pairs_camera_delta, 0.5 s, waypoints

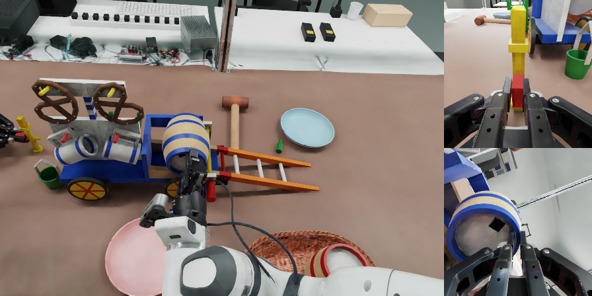R -69 19 701, 0 -84 54, 44 -48 -76, 8. L -594 -31 870, 95 15 28, 7 76 -65, 12. Camera 745, 10 -66 -75

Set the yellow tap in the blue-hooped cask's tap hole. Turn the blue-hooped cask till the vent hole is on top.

R: position x=-15 y=-2 z=+0 rotation rx=+1.9 ry=+14.9 rz=-14.0 grip=-8 | L: position x=+0 y=+0 z=+0 rotation rx=+0.0 ry=-0.1 rz=+0.0 grip=-12
